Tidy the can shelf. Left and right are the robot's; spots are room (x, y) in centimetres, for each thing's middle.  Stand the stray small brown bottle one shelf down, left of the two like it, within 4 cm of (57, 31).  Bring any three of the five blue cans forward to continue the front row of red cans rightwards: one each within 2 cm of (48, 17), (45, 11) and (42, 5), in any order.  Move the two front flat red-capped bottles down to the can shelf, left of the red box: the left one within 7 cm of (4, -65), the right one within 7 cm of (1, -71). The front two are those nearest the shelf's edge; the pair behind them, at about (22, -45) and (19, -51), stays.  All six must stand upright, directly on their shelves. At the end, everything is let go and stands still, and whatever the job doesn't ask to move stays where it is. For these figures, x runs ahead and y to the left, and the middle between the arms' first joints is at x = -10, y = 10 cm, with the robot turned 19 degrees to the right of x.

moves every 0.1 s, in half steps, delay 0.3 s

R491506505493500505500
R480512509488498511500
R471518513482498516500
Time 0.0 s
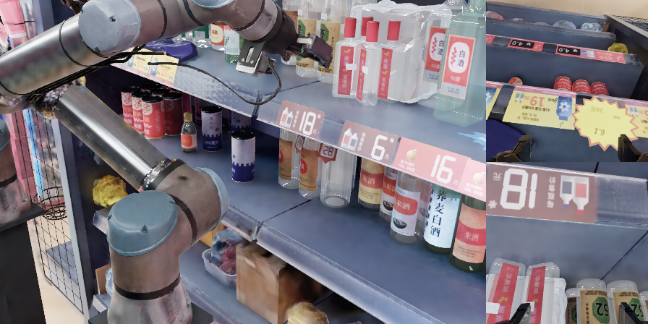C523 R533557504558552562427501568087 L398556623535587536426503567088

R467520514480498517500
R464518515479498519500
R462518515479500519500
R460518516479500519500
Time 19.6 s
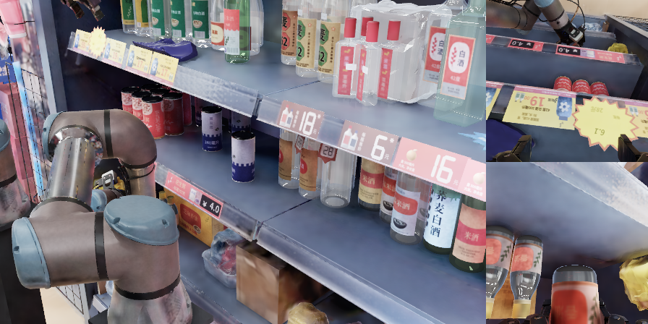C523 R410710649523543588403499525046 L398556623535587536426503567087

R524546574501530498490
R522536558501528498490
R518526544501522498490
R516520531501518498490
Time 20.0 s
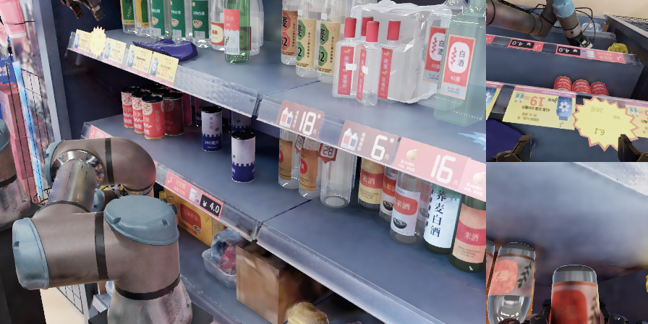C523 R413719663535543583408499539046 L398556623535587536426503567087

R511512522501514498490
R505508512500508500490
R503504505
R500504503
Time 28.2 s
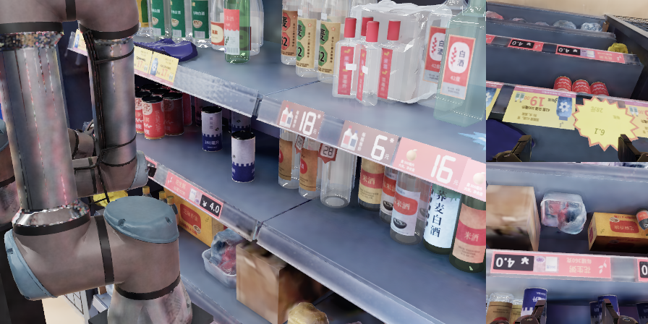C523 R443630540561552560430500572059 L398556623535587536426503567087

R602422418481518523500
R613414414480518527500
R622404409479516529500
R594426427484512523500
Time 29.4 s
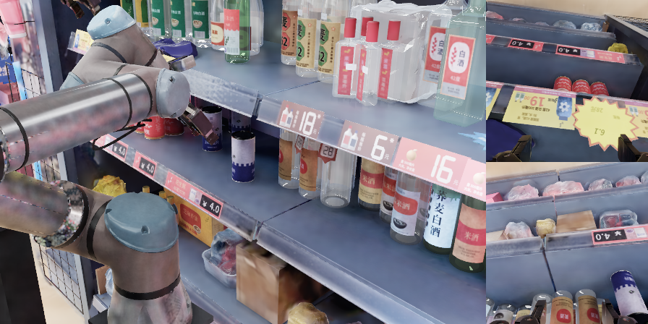C523 R483598510551580531447501585059 L398556623535587536426503567087

R613402412493494515500
R618400408494490513500
R618398408498486506500
R619398407502480501500
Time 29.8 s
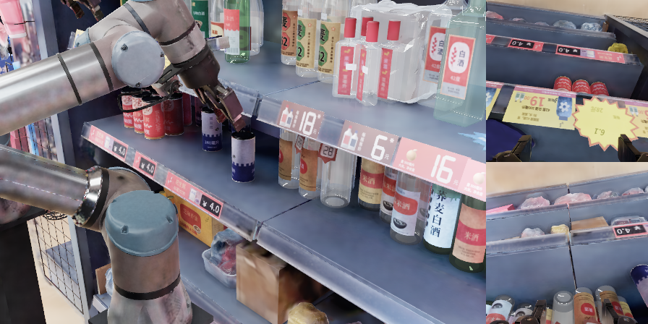C523 R496587500543587526447501585059 L398556623535587536426503567087

R608406413507476495500
R599414418509472489500
R584426430514468483500
R572438438518466478500
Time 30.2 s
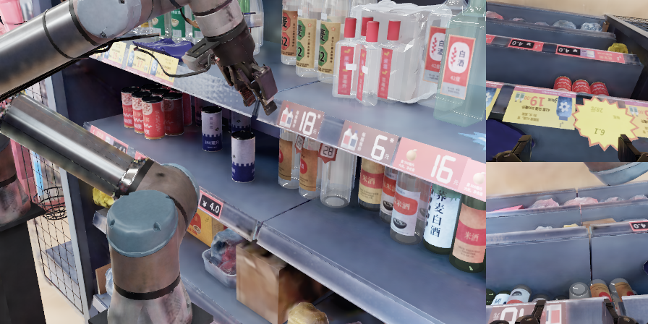C523 R510575489538589526442500582059 L398556623535587536426503567087

R558448449522466477500
R549456457527464473500
R539462465531462472500
R531466472536460470500
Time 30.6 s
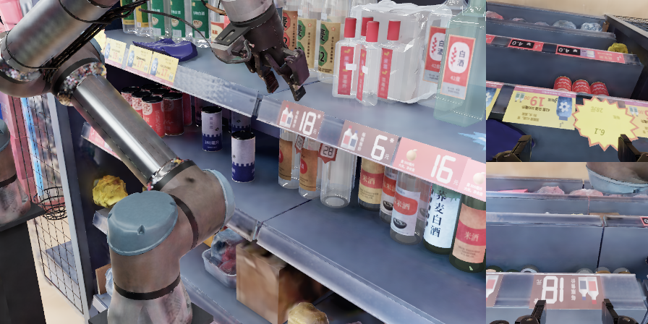C523 R520566480538585536432500573059 L398556623535587536426503567087

R522474477534464471500
R514480483532470474500
R510484488528474479500
R505488491525478482500
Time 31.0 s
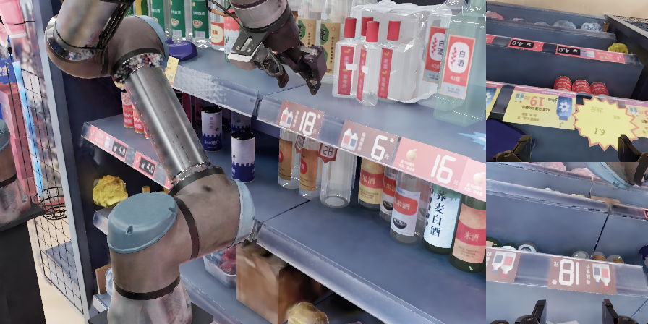C523 R525562476539576552421499561059 L398556623535587536426503567087

R505492494519484487500
R504496495512490492500
R503498497508494496500
hold
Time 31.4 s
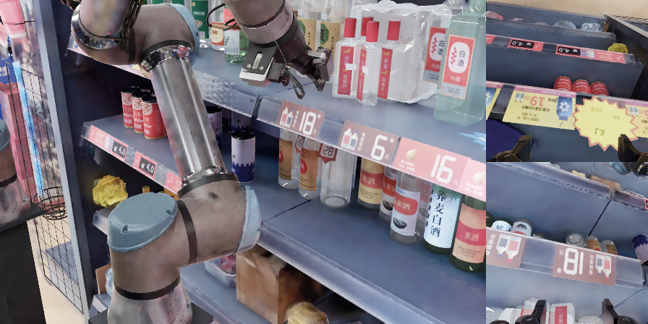C523 R526560474539566565414500551059 L398556623535587536426503567087

hold
hold
hold
R506494505505496497500
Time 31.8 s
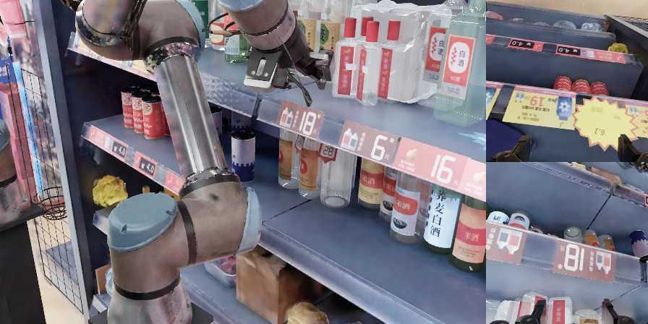C523 R526559474538562569413500548059 L398556623535587536426503567087

R521472515517488488500
R545444527534478478500
R574418536553470471500
R605402543568468465500
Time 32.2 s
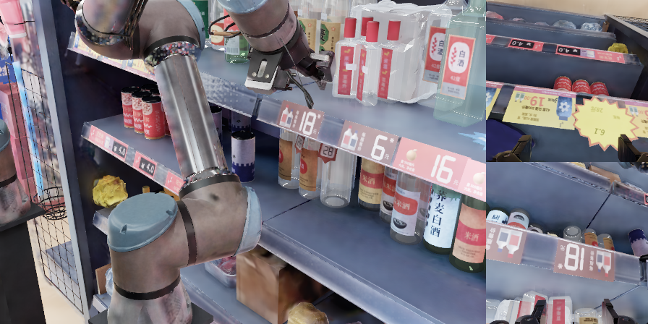C523 R527559474538561570412500548059 L398556623535587536426503567087

R629404545574472468500
R643422544573478472500
R640446541562486481500
R618468533546492489500
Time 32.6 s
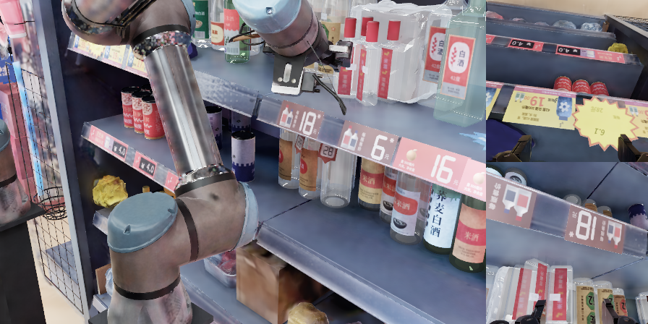C523 R534551478535542584407501537059 L398556623535587536426503567087

R582484524529496496500
R550494515515498497500
R526498509508498499500
R512498505
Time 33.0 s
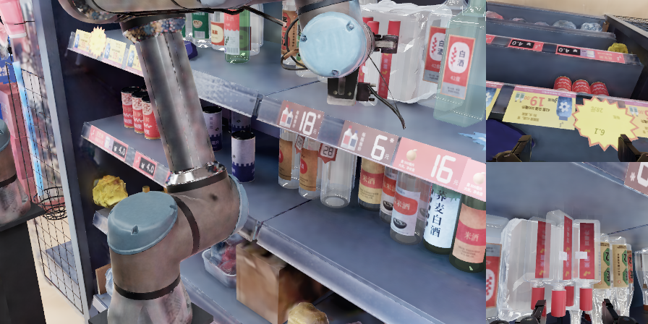C523 R550543482530514594405501531059 L398556623535587536426503567087

R506498502
hold
hold
hold
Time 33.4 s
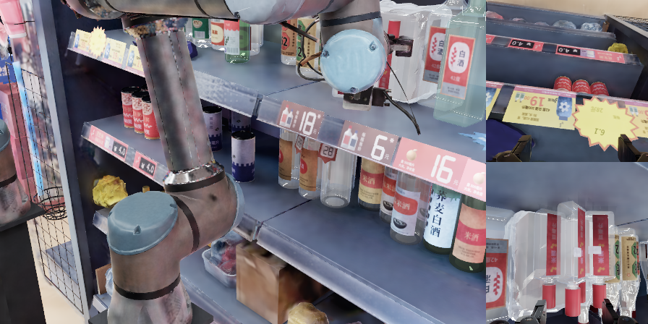C523 R555543484530509595405499530059 L398556623535587536426503567087

hold
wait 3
R501500511498500499487
R505502522498500499487
R509502533500500500487
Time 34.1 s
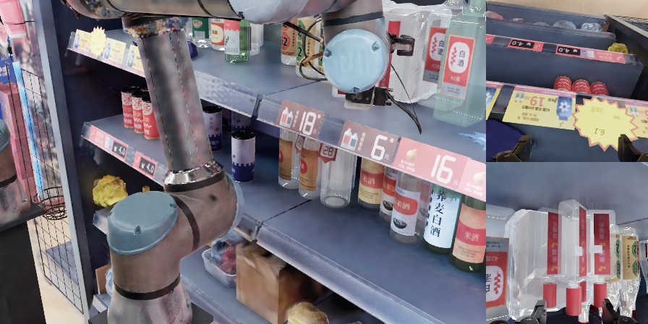C523 R555542484529508595404500530059 L398556623535587536426503567087

R511504540
R511504543500500500493
R509504536
R509504533
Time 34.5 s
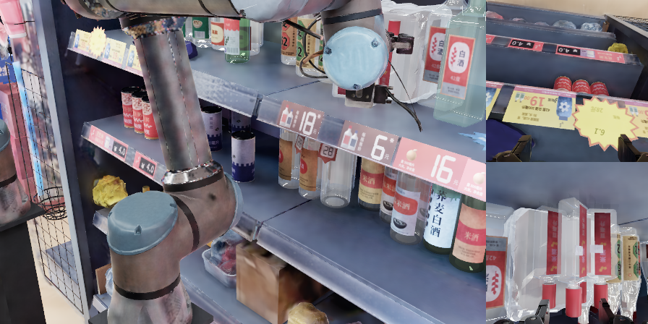C523 R556542486529509595404500530049 L398556623535587536426503567087

R508504530
R508504530
R507504529
R508504528
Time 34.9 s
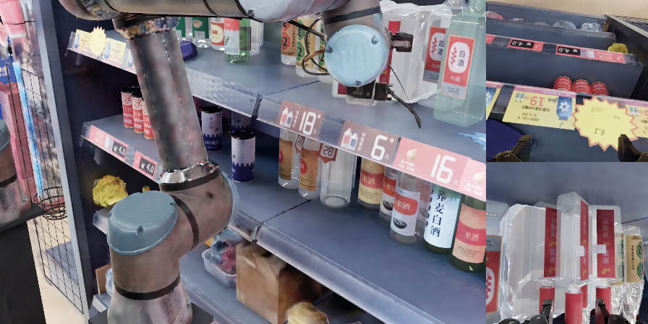C523 R557543490529509595404500530046 L398556623535587536426503567087

R507504526
R506504524
R506504521
R506502518
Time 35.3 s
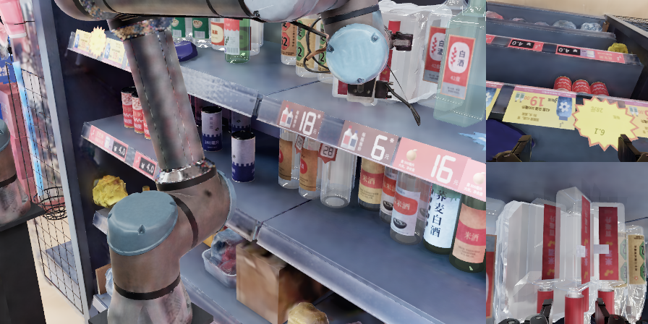C523 R558543494530509595404501530046 L398556623535587536426503567087

R504502517
R503502515
R503502513
R502502510502500501460
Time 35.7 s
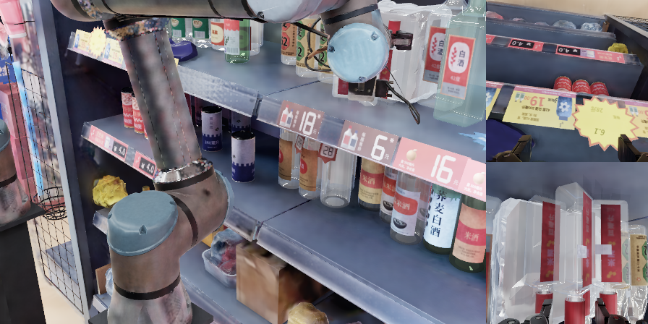C523 R559543496530509595404501530046 L398556623535587536426503567087

R501502506502500501460
R502502504502500501460
hold
R502502501500500500462
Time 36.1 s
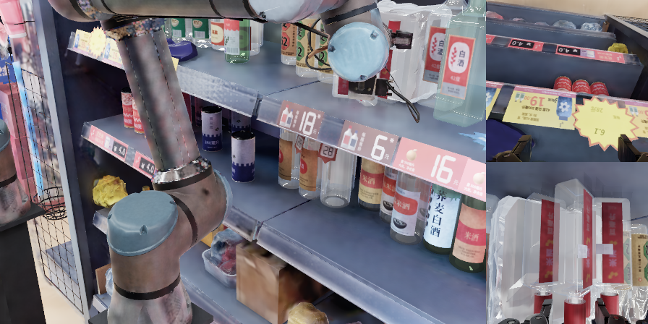C523 R559543498530509595404500530046 L398556623535587536426503567087

R500502500500500500477
R500490500500500500479
R500478500500500500479
R500478500500500500479
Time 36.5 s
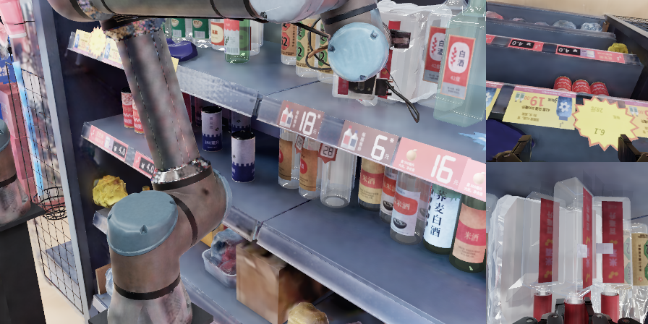C523 R559543498530509595404500530021 L398556623535587536426503567087

R500478500
R500486500
R500492500
R500494500
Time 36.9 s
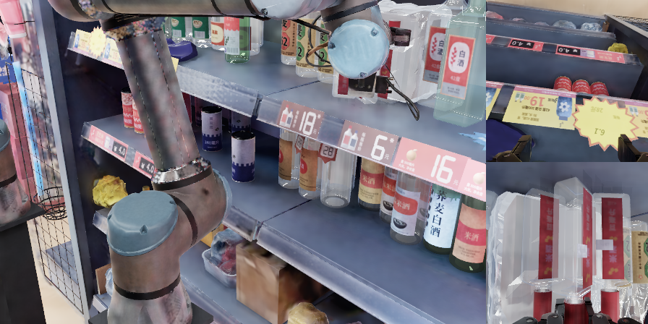C523 R559542498530509595404500530021 L398556623535587536426503567087

R500496500
hold
hold
hold
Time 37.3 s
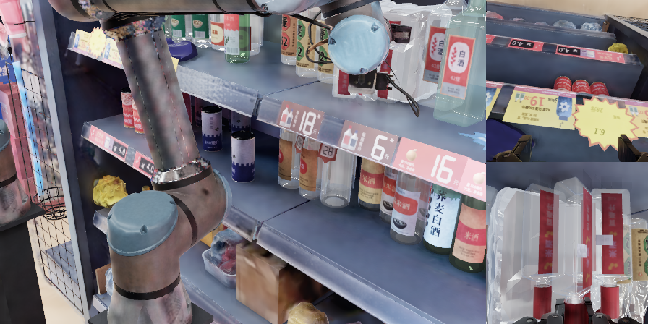C523 R559540498530509595404500530021 L398556623535587536426503567087

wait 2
R499500492500502500490
R497500466499506502490
R491500433500514503490
R482500394499520504490
R470496364502528504490
R457492345503534505490
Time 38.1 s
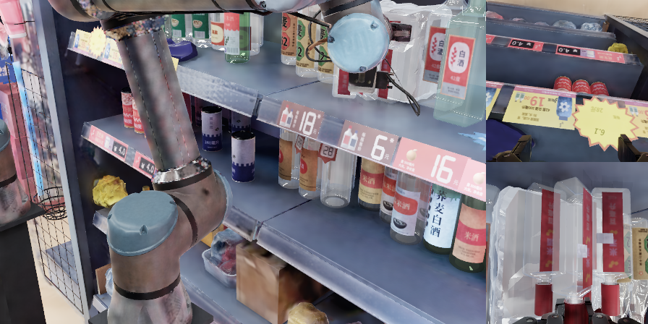C523 R559540497531509595405500531021 L398556623535587536426503567087

R444482336506538502490
R436474340510540501490
R431464352513540497490
R431458370512540495490
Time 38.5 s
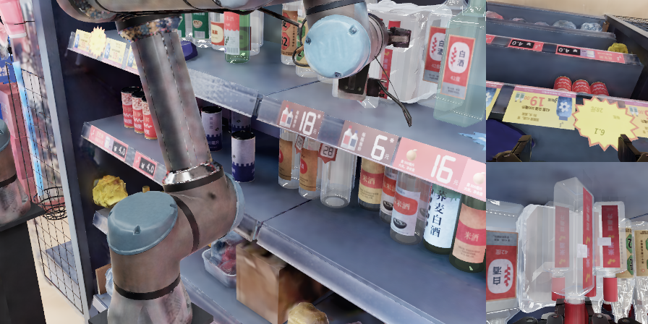C523 R556539482540509591409499541021 L398556623535587536426503567087

R438456394514536493490
R447458417512532492490
R460468441509524492490
R475478464507516495490
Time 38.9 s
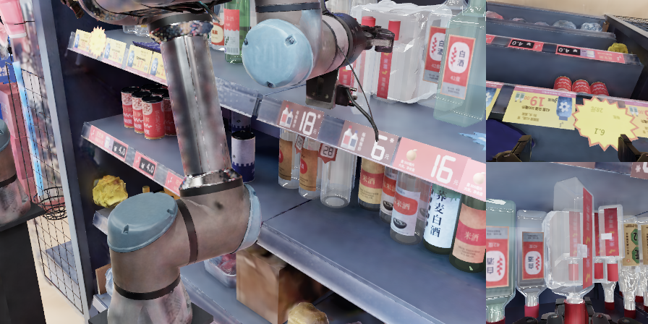C523 R549536463555506583417497555021 L398556623535587536426503567087

R485488480504508495490
R492494491
R495498496
hold
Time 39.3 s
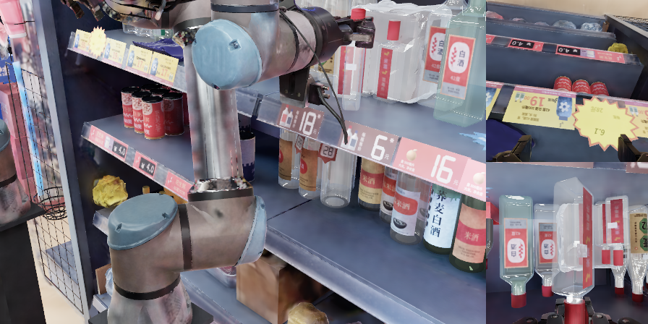C523 R543531455564501577423497564021 L398556623535587536426503567087

hold
hold
hold
hold
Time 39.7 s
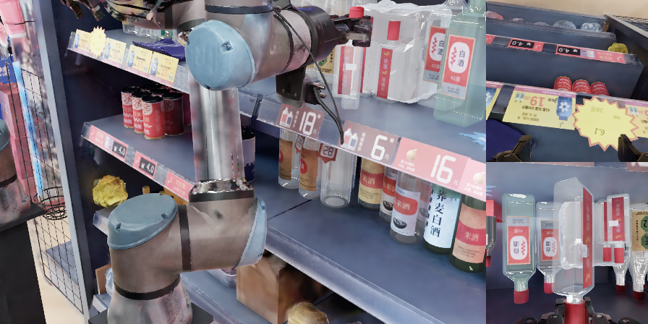C523 R543531454565500576424497565021 L398556623535587536426503567087

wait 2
R502506491
R503522468500494500490
R506550437501484498490
R511588405503474500490
R519632380504466498490
R528676370505458497490
R534716372505454497490
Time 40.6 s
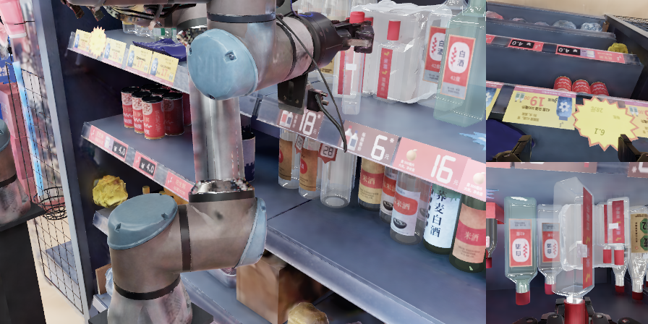C523 R543533451563499578422497563021 L398556623535587536426503567087

R530678405504464498490
R531698422504462498490
R530708442505464497490
R530716455505462497490
